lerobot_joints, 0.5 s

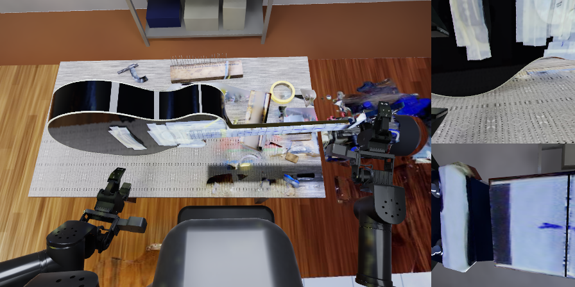R joints -162 -158 163 -103 63 -2 -7, 499 -454 203, 98 -15 15, -15 0 99, 74. L joints -31 97 -101 -142 -15 41 35, 305 330 103, 90 -16 -42, -41 8 -91, 80. Camera 154 -4 901, 31 4 -95, 1 -100 -4
{"right_j1.pos": -162.0, "right_j2.pos": -157.6, "right_j3.pos": 163.2, "right_j4.pos": -103.0, "right_j5.pos": 63.5, "right_j6.pos": -2.3, "right_j7.pos": -7.5, "right_grip.pos": 69, "left_j1.pos": -31.2, "left_j2.pos": 97.4, "left_j3.pos": -101.3, "left_j4.pos": -142.0, "left_j5.pos": -14.6, "left_j6.pos": 41.0, "left_j7.pos": 34.8, "left_grip.pos": 75}

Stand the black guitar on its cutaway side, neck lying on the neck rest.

{"right_j1.pos": -165.8, "right_j2.pos": -157.7, "right_j3.pos": 165.7, "right_j4.pos": -88.8, "right_j5.pos": 60.4, "right_j6.pos": -6.9, "right_j7.pos": -16.1, "right_grip.pos": 33, "left_j1.pos": -31.2, "left_j2.pos": 97.3, "left_j3.pos": -101.3, "left_j4.pos": -142.0, "left_j5.pos": -14.6, "left_j6.pos": 41.0, "left_j7.pos": 34.8, "left_grip.pos": 75}
